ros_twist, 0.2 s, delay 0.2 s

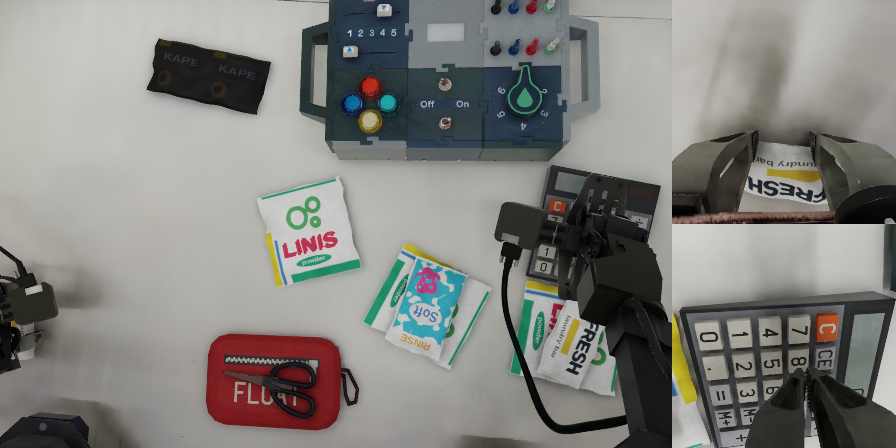R 375 -403 60, 24 -6 -97, 95 -18 25, 0. L 221 388 20, 0 0 -100, -95 -30 0, 46. Camera 297 -187 860, 9 13 -99, 4 -99 -13

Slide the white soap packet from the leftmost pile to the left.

right_twist: {linear: {x: 0.000, y: 0.000, z: 0.000}, angular: {x: 0.00, y: 0.00, z: 0.00}}
right_gripper: {position: 0.000}
left_twist: {linear: {x: 0.005, y: 0.013, z: 0.095}, angular: {x: -0.04, y: 0.03, z: -0.04}}
left_gripper: {position: 0.046}
